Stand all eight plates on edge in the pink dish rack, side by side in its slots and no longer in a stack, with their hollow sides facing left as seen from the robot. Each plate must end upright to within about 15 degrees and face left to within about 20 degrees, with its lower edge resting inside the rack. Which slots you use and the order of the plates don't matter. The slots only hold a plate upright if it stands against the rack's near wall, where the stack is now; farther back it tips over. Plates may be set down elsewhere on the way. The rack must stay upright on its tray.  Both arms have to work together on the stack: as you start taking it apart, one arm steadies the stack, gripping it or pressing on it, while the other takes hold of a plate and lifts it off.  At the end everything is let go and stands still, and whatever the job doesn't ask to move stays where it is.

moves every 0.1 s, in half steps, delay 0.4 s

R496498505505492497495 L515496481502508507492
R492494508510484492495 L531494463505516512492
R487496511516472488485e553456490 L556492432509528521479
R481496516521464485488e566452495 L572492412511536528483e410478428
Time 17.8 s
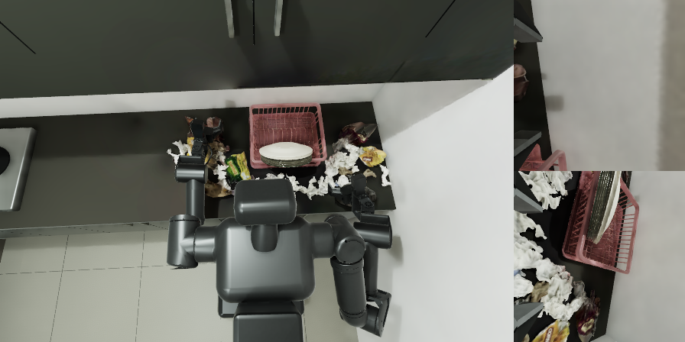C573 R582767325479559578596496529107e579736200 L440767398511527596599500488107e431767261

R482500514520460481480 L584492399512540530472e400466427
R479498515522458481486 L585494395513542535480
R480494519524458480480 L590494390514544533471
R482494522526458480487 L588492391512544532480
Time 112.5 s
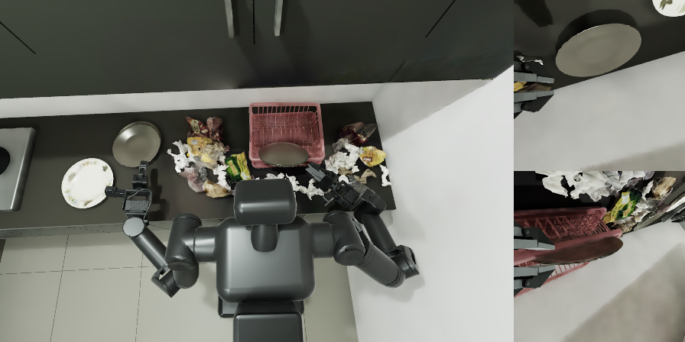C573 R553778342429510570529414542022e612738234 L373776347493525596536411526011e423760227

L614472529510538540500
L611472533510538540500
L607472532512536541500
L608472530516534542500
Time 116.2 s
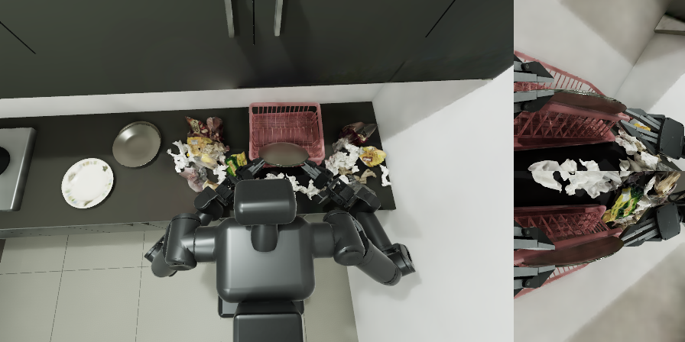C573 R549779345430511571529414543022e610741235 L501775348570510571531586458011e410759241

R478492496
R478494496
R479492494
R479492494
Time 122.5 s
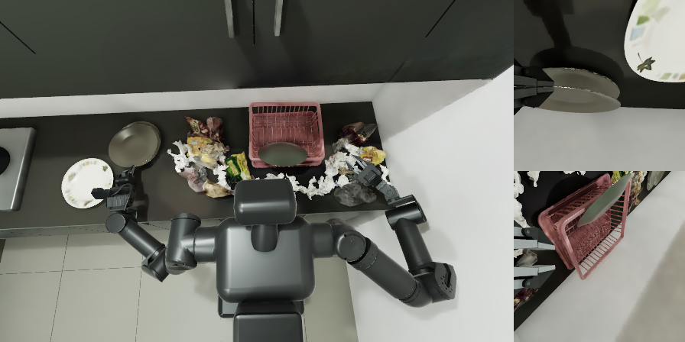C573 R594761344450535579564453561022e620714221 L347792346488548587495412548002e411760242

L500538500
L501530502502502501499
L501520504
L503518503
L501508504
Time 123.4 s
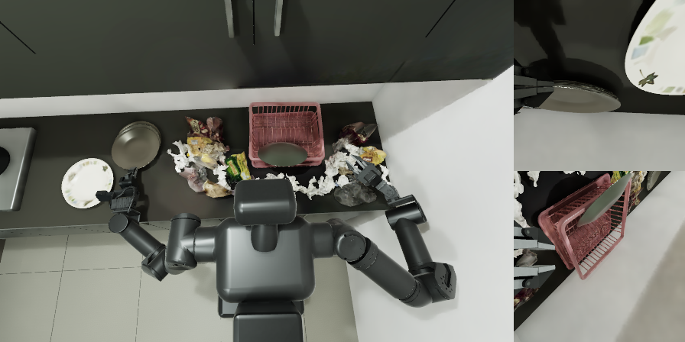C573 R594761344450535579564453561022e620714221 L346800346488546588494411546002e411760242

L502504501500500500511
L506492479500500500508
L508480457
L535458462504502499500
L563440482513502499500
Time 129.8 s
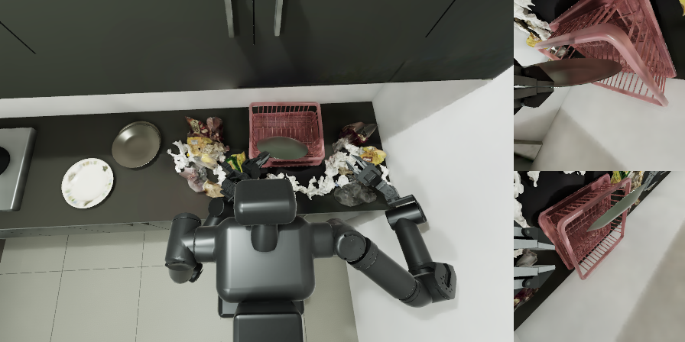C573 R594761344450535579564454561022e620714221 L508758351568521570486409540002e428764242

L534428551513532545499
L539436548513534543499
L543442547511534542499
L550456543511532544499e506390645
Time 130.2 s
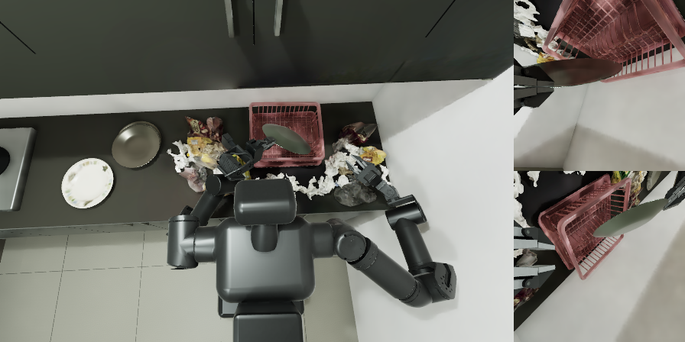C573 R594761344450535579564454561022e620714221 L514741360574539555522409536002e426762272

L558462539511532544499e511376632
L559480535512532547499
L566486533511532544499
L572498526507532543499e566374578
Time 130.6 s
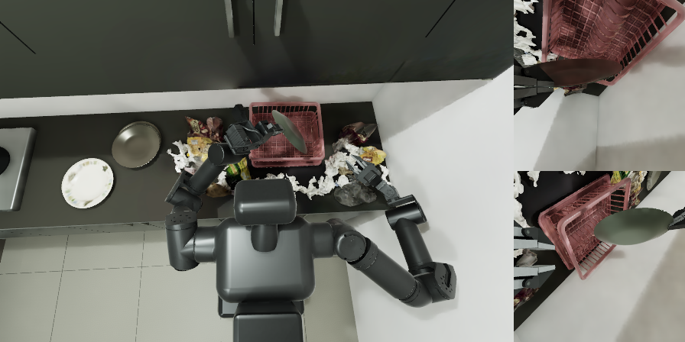C573 R594761344450535579564454561022e620714221 L523732367571559539555420522002e428747302

L572500526507530541499e574368564
L546518523508518531499
L527532514506510516499
L509530505502504507499e505482505
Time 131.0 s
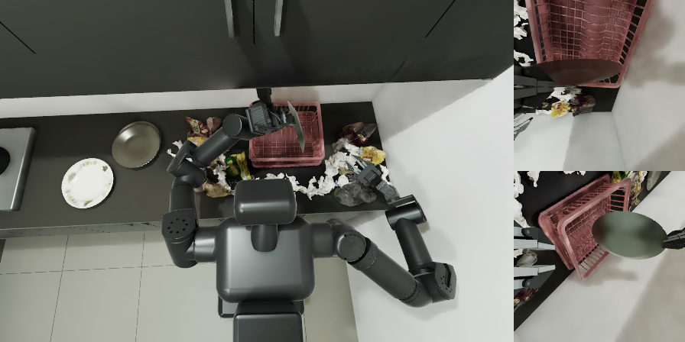C573 R594761344450535579564454561022e620714221 L536732372557578526580441502002e436727320

L502512501e496484505
L497498503
hold
hold
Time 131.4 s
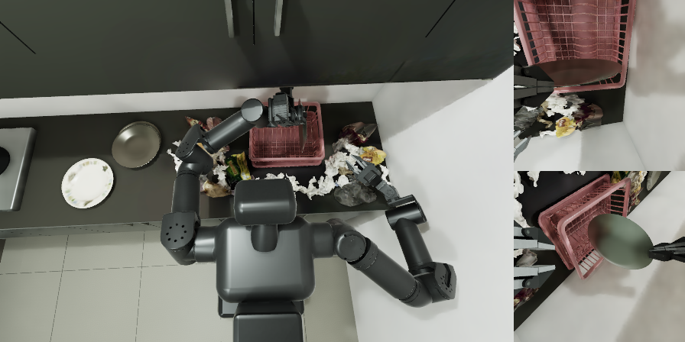C573 R594761344450535579564454561022e620714221 L542737375548585524588453492002e443714327

hold
L502514499497500503499
L506530500496500505499
L509542498496502507499
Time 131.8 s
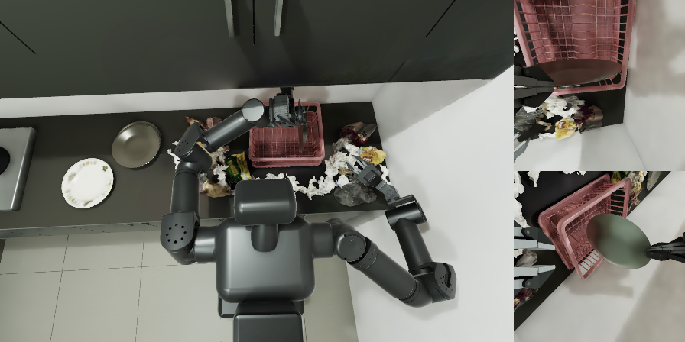C573 R594761344450535579564454561022e620714221 L542737376547585525588453492002e443712327

L511544499496502507499e509474507
L510542501496500507499e506468508
L502536507499500510499
L503532503500500508499
L507526498
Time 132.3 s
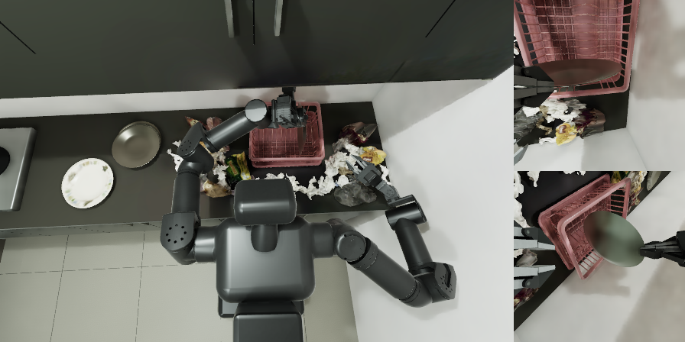C573 R594761344450535579564454561022e620714221 L544744375545587521589455492002e445711327

L504516499e503488503
L500510500e499488502
L497502503
hold
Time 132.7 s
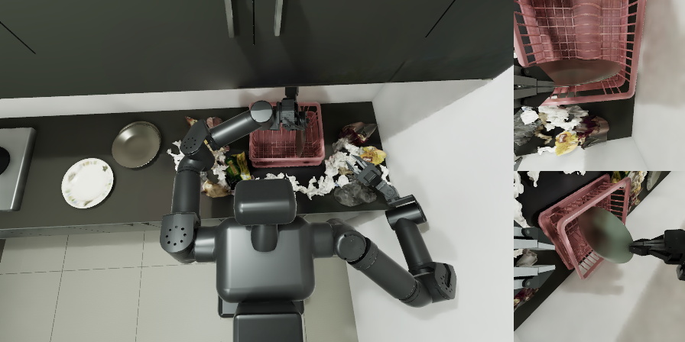C573 R594761344450535579564454561022e620714221 L545750376540589521591460492002e447708328

hold
L500500500499500502514
L500500500499500502511
L500500500500500500508
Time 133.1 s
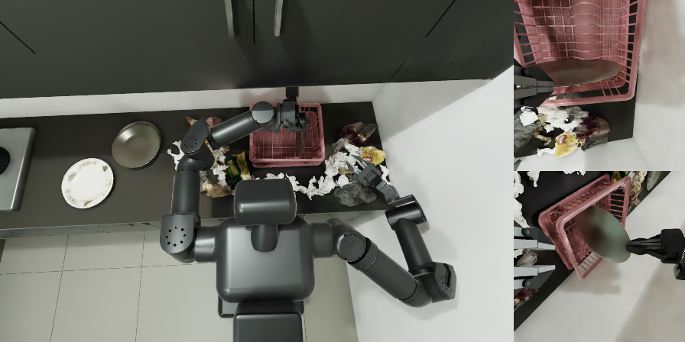C573 R594761344450535579564454561022e620714221 L545751376540589521591460492002e447707328

hold
hold
hold
L487480494
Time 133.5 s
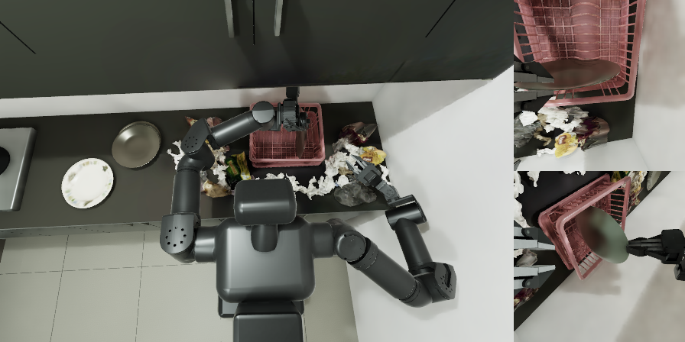C573 R594761344450535579564454561022e620714221 L545751376540589521592461492011e447707328

L474458489502500501500
L430460489518504503500
L393474489531508507500e376490491
L364494490537510508500e353496476
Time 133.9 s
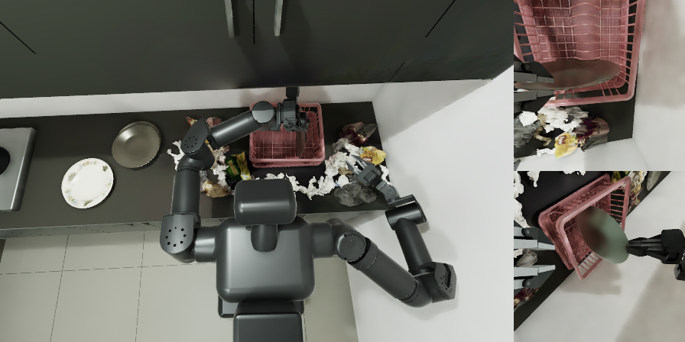C573 R594761344450535579564454561022e620714221 L544750375540589521592461492011e443707328

L358500490539512509500
L354504487539512509500
L353506484539510509500
L353508482539510509500
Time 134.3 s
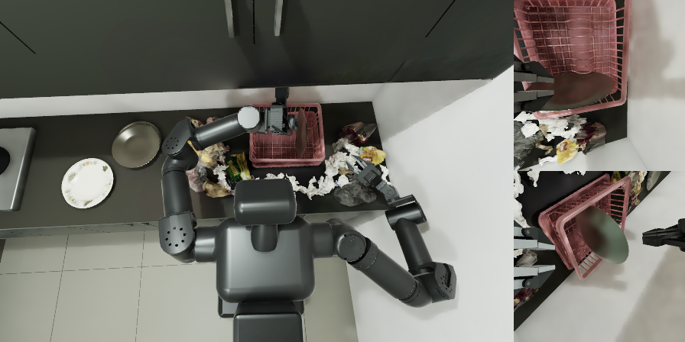C573 R594761344450535579564454561022e620714221 L526744373538585536592467481011e426706325

L353508482539510509500e372512392
L353506482537510508500e381506374
L354508481537508508500
L351510482536508512500
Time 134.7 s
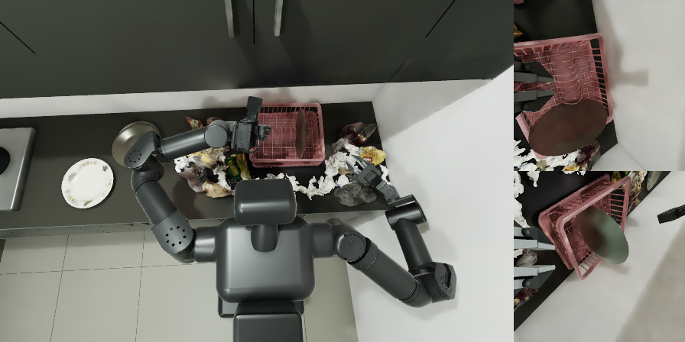C573 R594761344450535579564454561022e620714221 L498744371538573557591480464011e398706311

L353514478534508513500
L351520478532504519500
L352530474529502524500
L355538470524500532500
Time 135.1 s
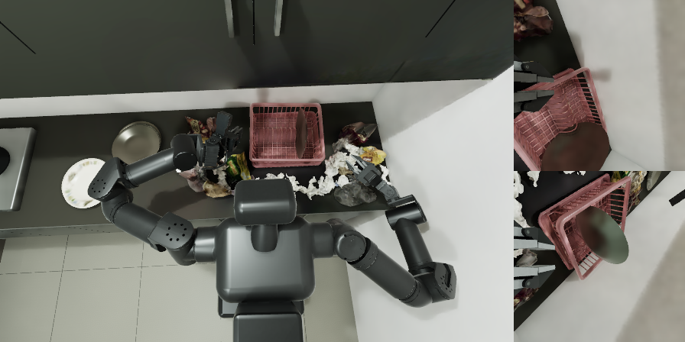C573 R594761344450535579564454561022e620714221 L470743369540556573588498453011e377704286

L355544470523498535500
L360548468520496541500
L358556467516492546500
L365554469515490550500
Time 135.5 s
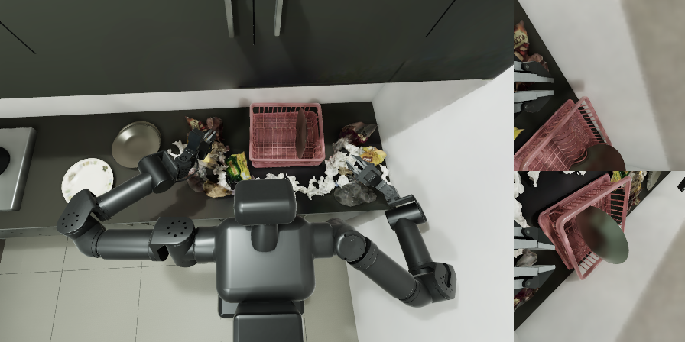C573 R594761344450535579564454561022e620714221 L441746366535542584584525452011e368695260

L372556469513488551500e504470485
L374558467511490551500e504474495
L374564461507492550500
L371566456503494549500
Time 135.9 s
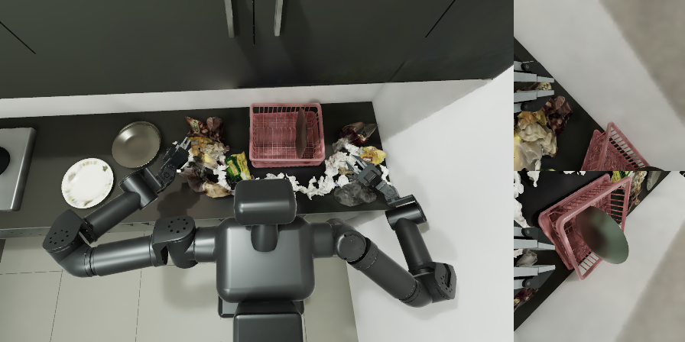C573 R594761344450535579564454561022e620714221 L414754360519537591571558461011e368688248

L372564454501494548500
L373566448495496542500
L379568444489500539500
L380568438482502535500
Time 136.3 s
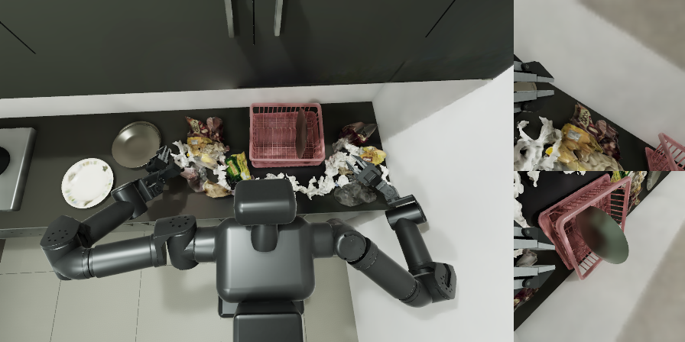C573 R594761344450535579564454561022e620714221 L390764354502532595547583471011e368684246

L384570433477502531500
L395574446477504525500
L403582459477504523500
L444574493488502513500
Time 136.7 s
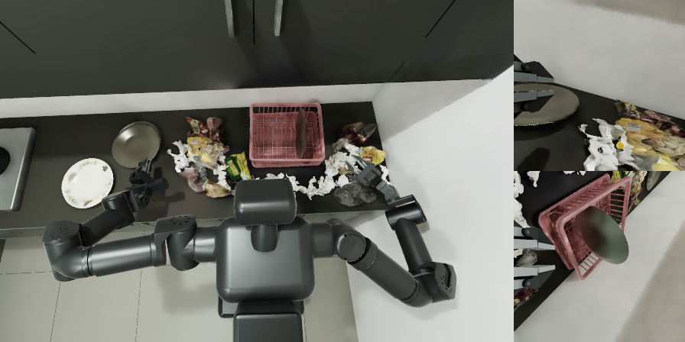C573 R594761344450535579564454561022e620714221 L366776344492537593522591466011e368685246

L481564517
L503536519
L500512506
L496502499
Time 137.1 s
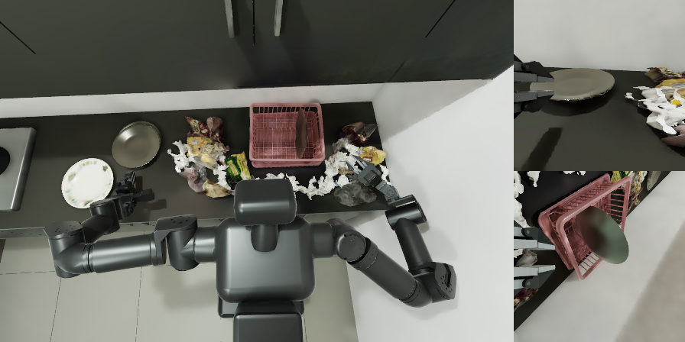C573 R594761344450535579564454561022e620714221 L347790336488547587507588453011e368688249

hold
hold
hold
L496510513
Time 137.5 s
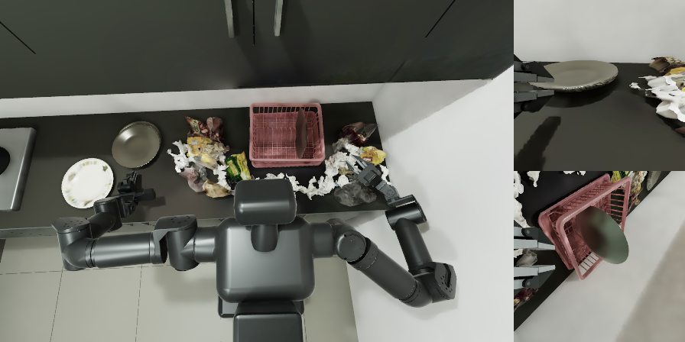C573 R594761344450535579564454561022e620714221 L348795339488547587507588453011e367694252

L493518527504500501500
L494520536506500502500
L496518538508500502500
L497512534
L496508528
L496502524
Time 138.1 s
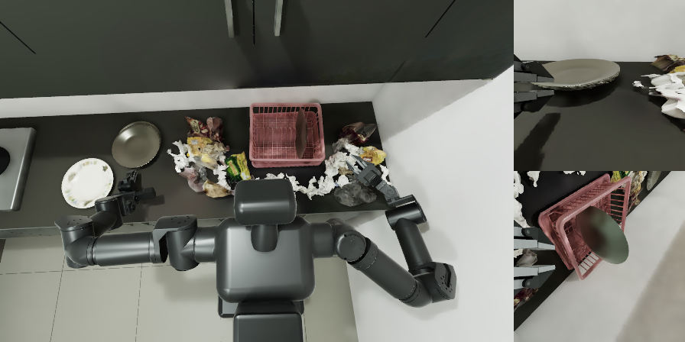C573 R594761344450535579564454561022e620714221 L347798342488546588506589454011e368698254

L498500522
L500498516500498500488
L500498508500500500488
L501498504500500500495
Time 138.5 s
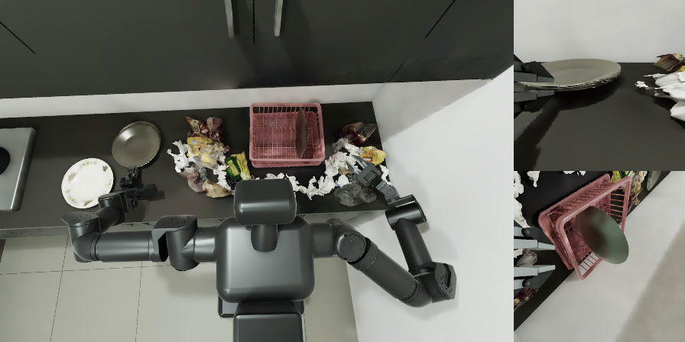C573 R594761344450535579564454561022e620714221 L346801347488544589506590456011e368702257

L501498504
L501498504
L501498504
L501498502
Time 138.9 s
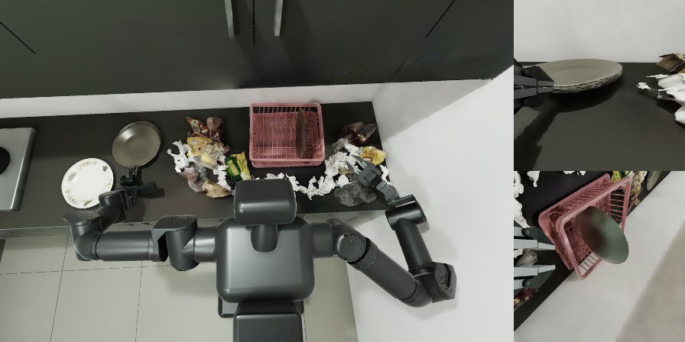C573 R594761344450535579564454561022e620714221 L346801349487544589506590456002e368703258

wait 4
L500470500
L500444500
L528412506508498492499
L560398508514498485499
L596398512519498476499
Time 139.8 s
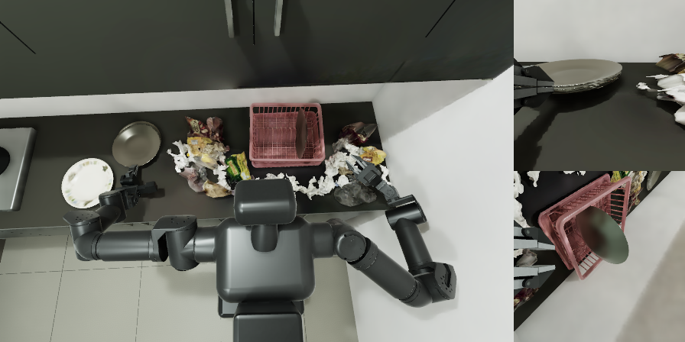C573 R594761344450535579564454561022e620714221 L346800349487545588506589455002e368700256

L611404512522496473499
L622412515517498467499
L624416516512498464499
L623418519507500460499
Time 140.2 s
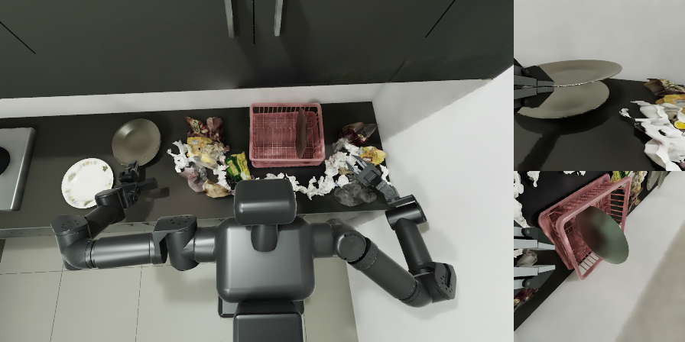C573 R594761344450535579564454561022e620714221 L357782350490539591516591463002e368691250

L629422523502504457499
L630424525497506451499
L631424528493508448499e501484502
L627426529490510447499e499492510
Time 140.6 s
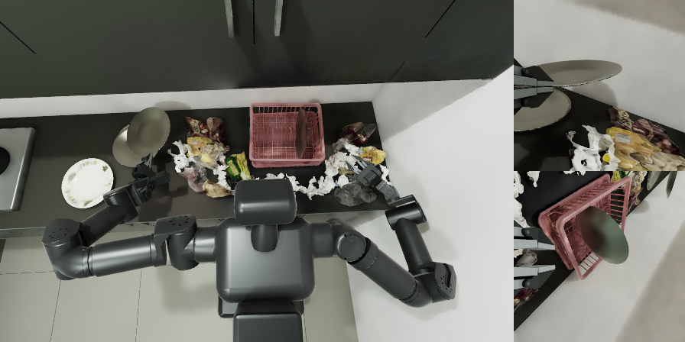C573 R594761344450535579564454561022e620714221 L382766353496534594541586471002e368684246

L625434528487512449499
L629438527485508450499
L635434529485508450499
L644434527484508454499
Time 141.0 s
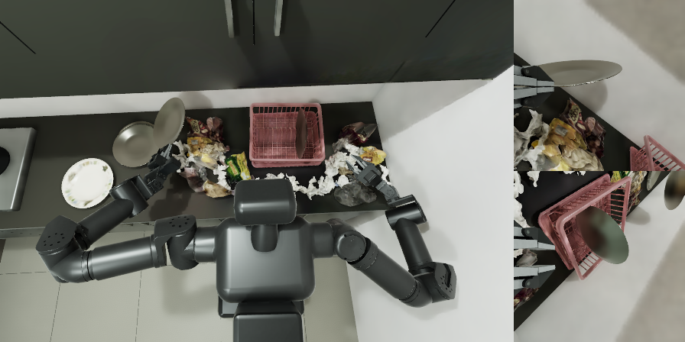C573 R594761344450535579564454561022e620714221 L407752358514539591568563463002e369682245

L642438527482504460499
L647438524480502466499
L649440522479500469499
L652444521478498475499
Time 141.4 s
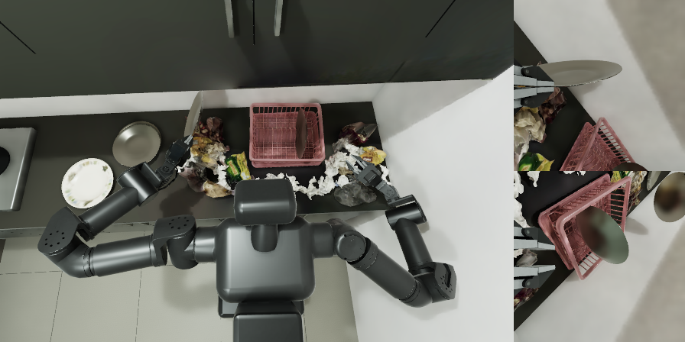C573 R594761344450535579564454561022e620714221 L433743362531544584584529454002e368688253

L650450519477496479499
L653452517474496482499
L653456515471494484499e617562657
L656458514471494484499e631546642
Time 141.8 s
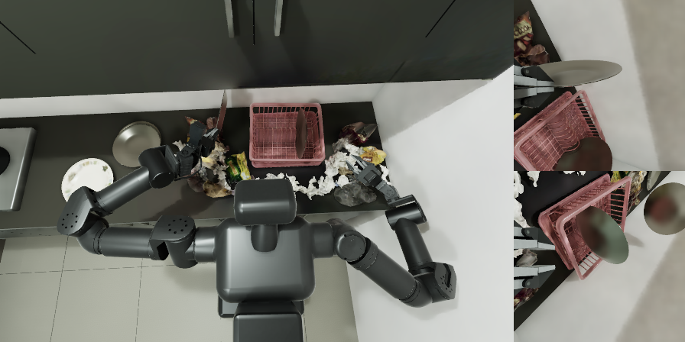C573 R594761344450535579564454561022e620714221 L461735366538552576589502454002e373701275

L657462510467496483499
L653466509467494485499
L651466510469492485499
L642490506470494488499
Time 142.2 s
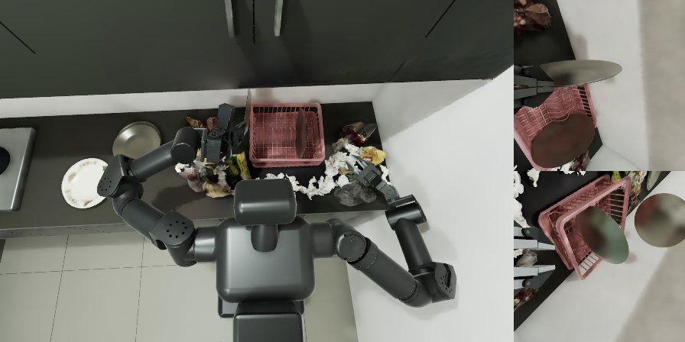C573 R594761344450535579564454561022e620714221 L490727368540563566591482462002e392712304

L629512506472494490499e606476546
L597548502477494492499e568488523
L568570502487496496499
L543578502488498499499
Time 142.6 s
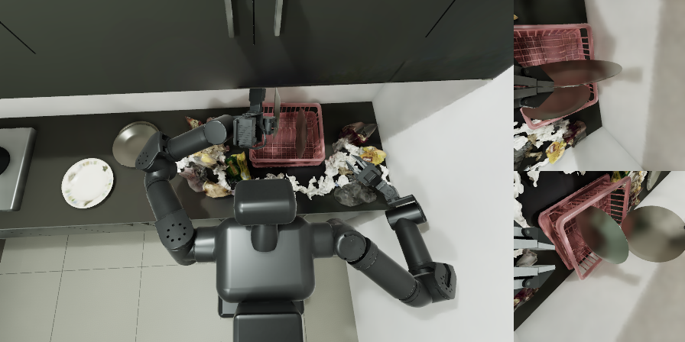C573 R594761344450535579564454561022e620714221 L518722370544573552590465473002e416713321

L538572498488498497499
L521542500494498498499e510504501
L507520498e499494502
L497500503
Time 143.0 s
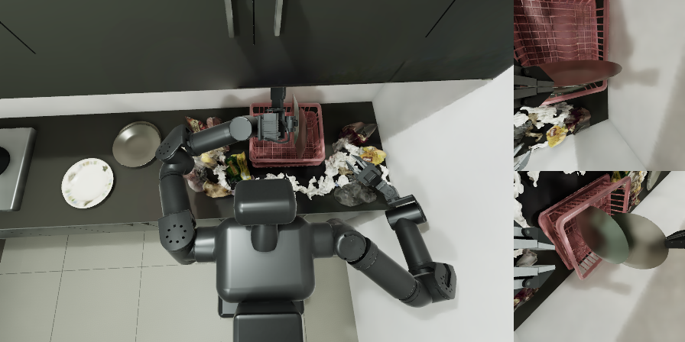C573 R594761344450535579564454561022e620714221 L534733370546577544589458480002e428712325

hold
hold
hold
L503516497500496500499
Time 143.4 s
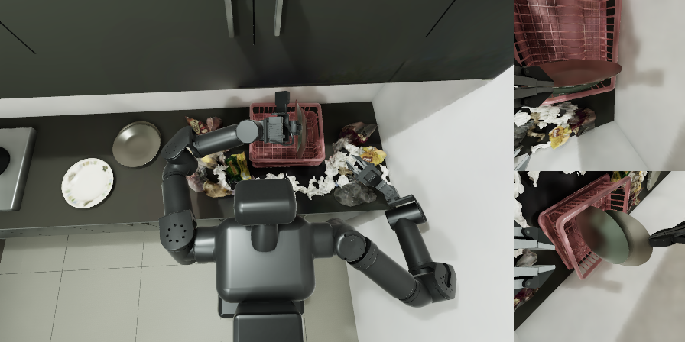C573 R594761344450535579564454561022e620714221 L537738370547578542588457481002e430714325

L508532492499494502499
L511546489498496506499
L512548493498500508499e512498503
L509544498498500506499e509490505
L504538501500500506499
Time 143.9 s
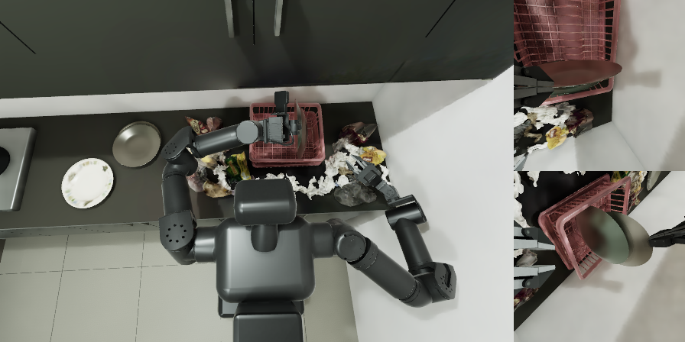C573 R594761344450535579564454561022e620714221 L537741370545578544589457484002e431714325

L506530502500500506499
L506528502
L504516501
L502508499e501494502
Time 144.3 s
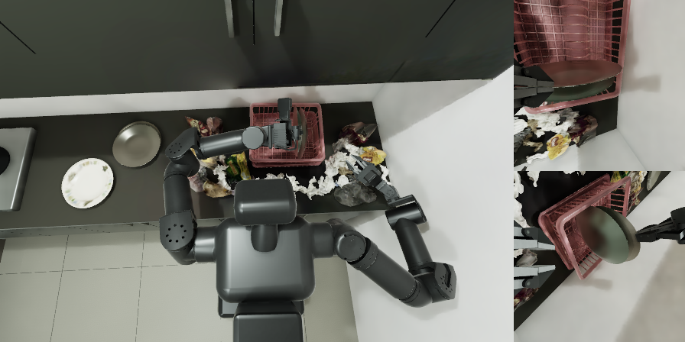C573 R594761344450535579564454561022e620714221 L538749369542580543591461484002e433715325

Le501492502
hold
hold
hold
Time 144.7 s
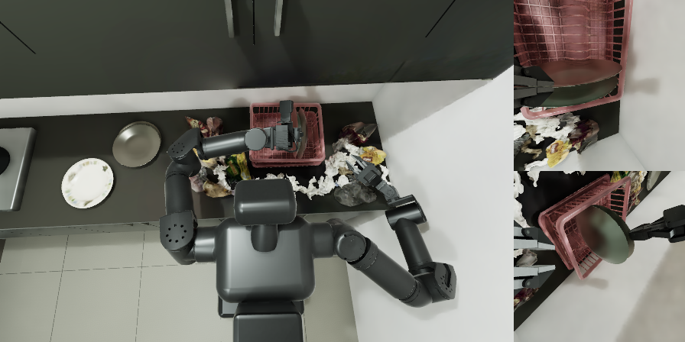C573 R594761344450535579564454561022e620714221 L539752369540581543591463485002e434715325

L500500500499500502514
L500502500499500502511
L500502500500500500508
hold
hold
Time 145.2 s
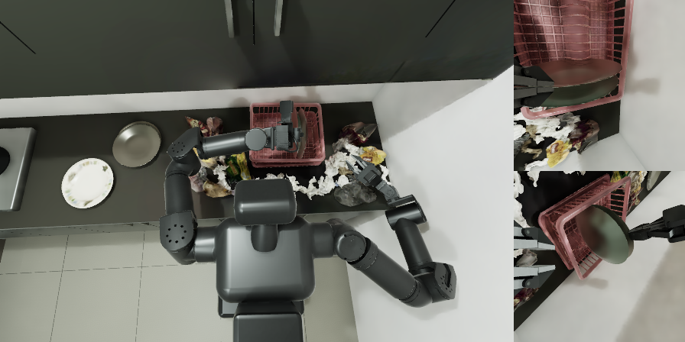C573 R594761344450535579564454561022e620714221 L539752369540581543591463484003e434715326

hold
L487482488501500502500
L473460478
L428460482516506502500
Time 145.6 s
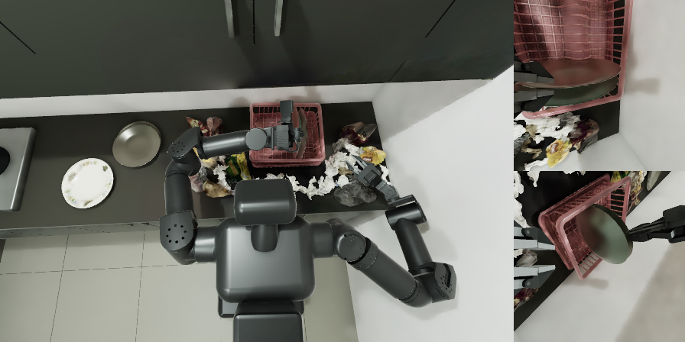C573 R594761344450535579564454561022e620714221 L539752369540581543591463484011e432714326

L384474493528510506500
L353492499532510511500
L351496500534510511500
L349498498534510511500
L347500497532510511500
